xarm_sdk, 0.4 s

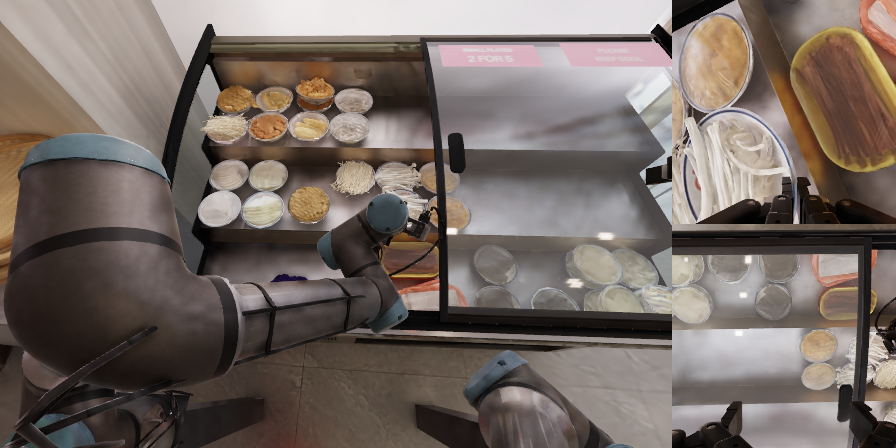R 373 -467 492, 47 2 -89, 0 100 2, 88. L 525 -157 84, 42 -20 -88, -80 38 -47, 7. Camera 115 -20 798, 49 4 -87, 4 -100 -2
right.set_servo_cartesian([373.5, -467.1, 492.2, 178.8, 27.7, 179.3])
right.set_gripper_position(850)
left.set_servo_cartesian([524.9, -157.2, 84.2, -152.1, -0.1, -115.7])
left.set_gripper_position(63)

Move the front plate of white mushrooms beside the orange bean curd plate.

left.set_servo_cartesian([531.5, -168.0, 56.2, -152.1, 0.0, -115.7])
left.set_gripper_position(3)
